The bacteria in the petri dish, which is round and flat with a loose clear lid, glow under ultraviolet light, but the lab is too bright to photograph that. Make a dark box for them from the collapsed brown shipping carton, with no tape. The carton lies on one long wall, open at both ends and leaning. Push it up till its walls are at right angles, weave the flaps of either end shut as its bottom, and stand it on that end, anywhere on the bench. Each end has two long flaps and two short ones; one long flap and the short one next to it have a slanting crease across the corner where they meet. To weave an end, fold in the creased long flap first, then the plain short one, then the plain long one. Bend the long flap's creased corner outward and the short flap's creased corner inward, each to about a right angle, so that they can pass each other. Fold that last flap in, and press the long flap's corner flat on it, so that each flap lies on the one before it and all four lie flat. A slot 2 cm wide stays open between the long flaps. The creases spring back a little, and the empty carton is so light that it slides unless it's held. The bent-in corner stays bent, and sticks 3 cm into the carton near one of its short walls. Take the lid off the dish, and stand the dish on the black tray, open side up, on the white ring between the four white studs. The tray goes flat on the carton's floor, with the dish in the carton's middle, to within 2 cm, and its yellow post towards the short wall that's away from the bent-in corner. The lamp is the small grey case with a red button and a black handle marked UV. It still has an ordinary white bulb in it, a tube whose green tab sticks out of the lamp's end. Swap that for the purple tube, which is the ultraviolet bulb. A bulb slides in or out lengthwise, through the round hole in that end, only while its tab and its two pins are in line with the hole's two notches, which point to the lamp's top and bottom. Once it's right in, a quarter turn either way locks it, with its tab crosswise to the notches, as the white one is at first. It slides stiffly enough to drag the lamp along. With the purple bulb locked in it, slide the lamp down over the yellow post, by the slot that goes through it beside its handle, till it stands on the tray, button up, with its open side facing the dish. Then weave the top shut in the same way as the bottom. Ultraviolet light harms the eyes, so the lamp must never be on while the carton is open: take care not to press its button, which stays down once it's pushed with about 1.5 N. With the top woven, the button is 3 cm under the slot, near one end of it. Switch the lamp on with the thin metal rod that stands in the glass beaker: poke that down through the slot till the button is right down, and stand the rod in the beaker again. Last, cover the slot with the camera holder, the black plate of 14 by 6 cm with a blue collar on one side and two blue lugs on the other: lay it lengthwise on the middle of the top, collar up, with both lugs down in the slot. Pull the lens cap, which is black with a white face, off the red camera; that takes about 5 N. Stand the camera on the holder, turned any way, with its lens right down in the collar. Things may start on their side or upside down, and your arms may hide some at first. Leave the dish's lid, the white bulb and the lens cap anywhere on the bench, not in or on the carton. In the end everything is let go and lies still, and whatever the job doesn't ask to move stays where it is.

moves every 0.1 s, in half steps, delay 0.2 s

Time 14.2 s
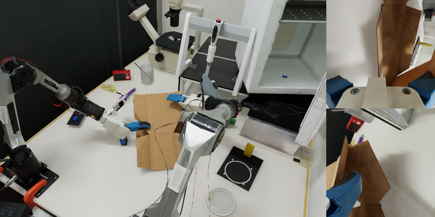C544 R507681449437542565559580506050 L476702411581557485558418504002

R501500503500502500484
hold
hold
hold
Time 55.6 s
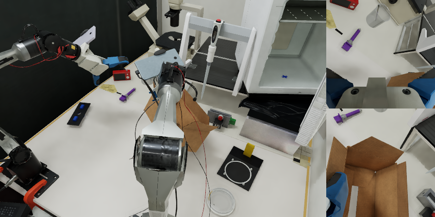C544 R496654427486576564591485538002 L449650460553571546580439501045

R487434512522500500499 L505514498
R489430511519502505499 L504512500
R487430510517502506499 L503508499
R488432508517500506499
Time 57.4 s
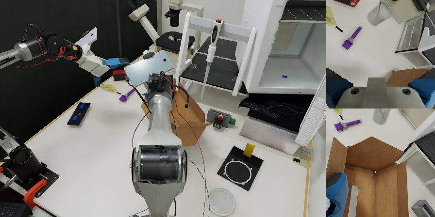C544 R491654428489569572589475538002 L449652459553572544580440502045

R450528479498500506499
R445532475494500510499
R457528479495500509499
R449532476492500514499
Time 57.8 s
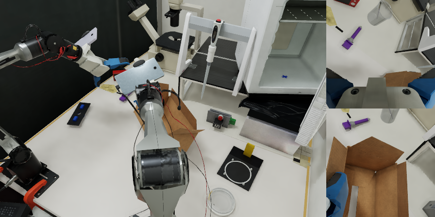C544 R482658425488568572589475539002 L449652459553572544580440502045

R442536473491500518499
R453530478492500514499
R449536476490502520499
R446544473487502523499
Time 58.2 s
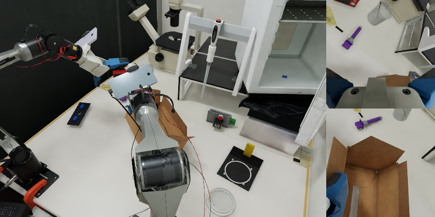C544 R474662421483570570590483540002 L449652459553572544580440502045

R455538478490502520499
R457540479489502517499
R462542481490502515499
R462546481491502513499
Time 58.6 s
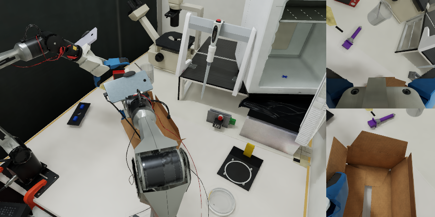C544 R467666418476570567591493540002 L449652459553572544580440502045

R473540485490502509499
R477540487491502507499
R481540488491502507499
R480540486491502507499
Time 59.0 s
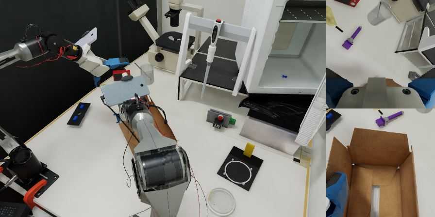C544 R462669417472569566591498540002 L449652459553572544580440502045

R482540486491502507499
R483536487492502505499
R487536489492502505499
R487538489492502505499
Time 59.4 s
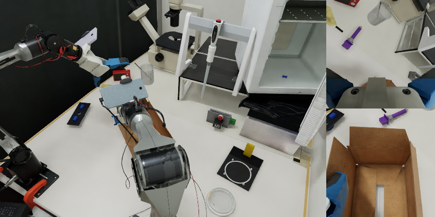C544 R459671416470569566591501540002 L449652459553572544580440502045

R490538487492502505499
R492536488492500503499
R494532489491500501499
R497530490491500501499
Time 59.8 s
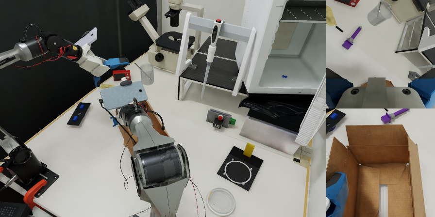C544 R458673415469569566592504539002 L449652459553572544580440502045

R499528491491502501499
R499526491492500499499
R499526491494502500499
R499524491494502500499
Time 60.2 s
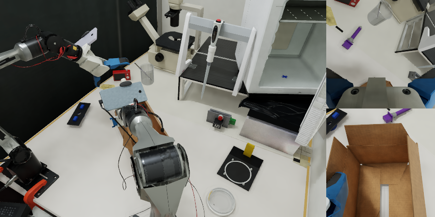C544 R457674415468569565592505540002 L449652459553572544580440502045

R499518491494500500499
R501514492
R501510492
R502508494
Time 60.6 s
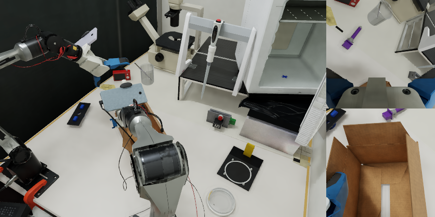C544 R457676415468570564592506539002 L449652459553572544580440502045

R502508494
R502506494
R502506494
R501506496
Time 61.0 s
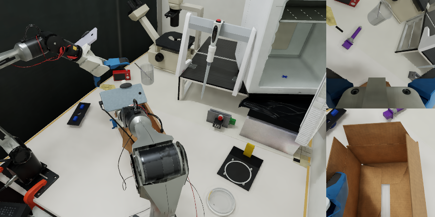C544 R457676415468570564592506539002 L449652459553572544580440502045

R501504496
R501504496
R501504498
hold
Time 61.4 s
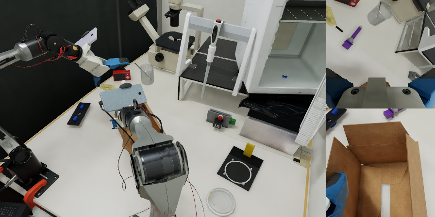C544 R457676415468570564592506540002 L449652459553572544580440502045

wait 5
R501502498500500500533
R501502498500500500533
R499498502502502501522
R499494504
R500494504
R500496504
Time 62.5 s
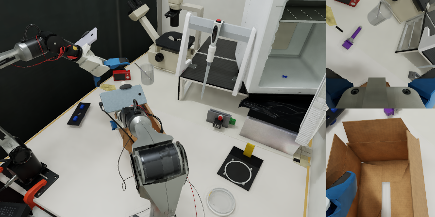C544 R457677414468571563592506539033 L449652459553572544580440502045

R499496504
R499460502
R500426500
R510402502499498497500
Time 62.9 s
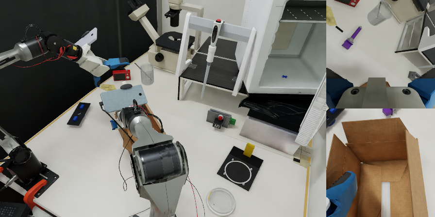C544 R457677414469571563592506539033 L449652459553572544580440502045

R520382510503498497500
R546404515501498492500
R571434515496496488500
R577458512492496486500
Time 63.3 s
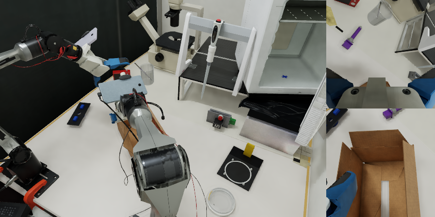C544 R459667413470574560592505540033 L449652459553572544580440502045

R560494510494496489500
R543522510496496494500
R528532511
R517532511
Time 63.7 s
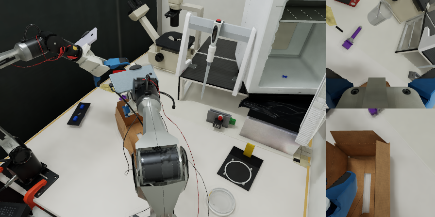C544 R472663415476579556591500541033 L449652459553572544580440502045

R509522514
R504512517508500501500
R504506519508500501500
R504500519508502501500
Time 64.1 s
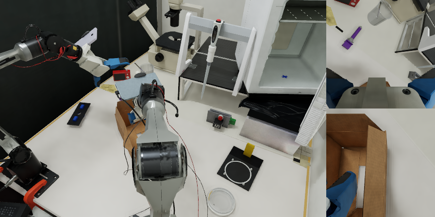C544 R475671413475581553591500542033 L449652459553572544580440502045

R502498518507502503500
R502498518507502503500
R502500518506502502500
R504498519506502502500
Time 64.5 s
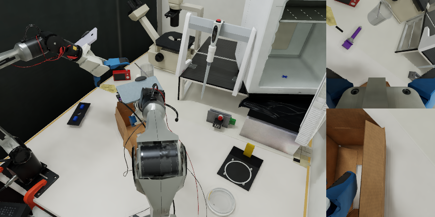C544 R476675414476581553591499542033 L449652459553572544580440502045

R502492516507502503540
R501488515507500503540
R500484517507500503540
R500480517507502503533
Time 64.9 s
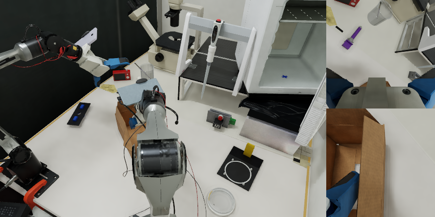C544 R476677414476581553591500542057 L449652459553572544580440502045

R502480518507502503520
R502480518507502503507
R501482515506502502500
R499484513
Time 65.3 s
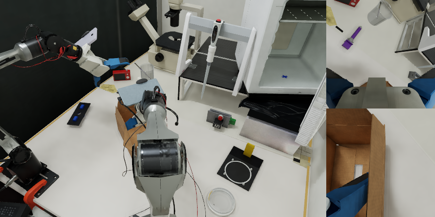C544 R476677414475581553590500543099 L449652459553572544580440502045

R498486510
R500492506503500499540
R499496502503500499540
R502498501500500500529
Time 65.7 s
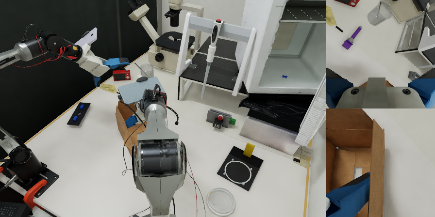C544 R476675416475580555591500542106 L449652459553572544580440502045

R502500501500500500511
hold
R498504495
R500504496
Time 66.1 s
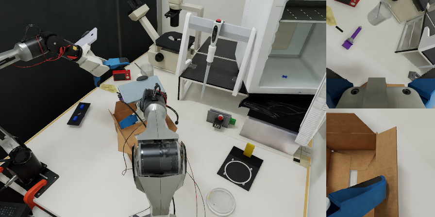C544 R476675417475579556591499542142 L449652459553572544580440502045

R500504496
R500504496
R498504495
R500504496
R500502496
R500502496
R500502496
R500502496
R499502497
R499502497
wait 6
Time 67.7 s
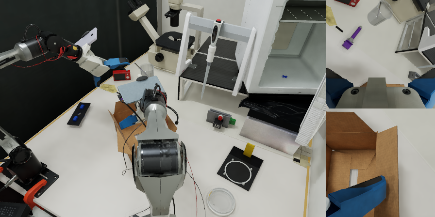C544 R476675416475579555591499542142 L449652459553572544580440502045

R500470500500500500474
R501440498500500500474
R516404498512502496486
R532380500524504494500
R558408494521510491500
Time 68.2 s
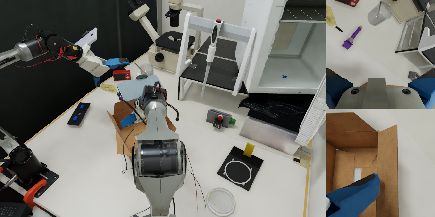C544 R475671414474581553590501543118 L449652459553572544580440502045

R578446487513514490500
R588474483506518490500
R592492478502518490500
R591502475497518490500
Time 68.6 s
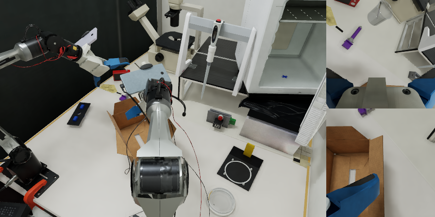C544 R484659413479577561592495538117 L449652459553572544580440502045

R590506473495518490500
R562502483499510491500
R561504481497510490500
R571506478495512490500
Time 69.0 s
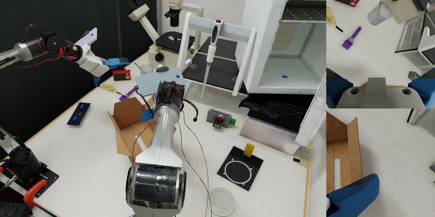C544 R497660408489579560596493528117 L449652459553572544580440502045

R582510470494518489500
R562506479497512490500
R561508476497512492500
R567512470494514493500
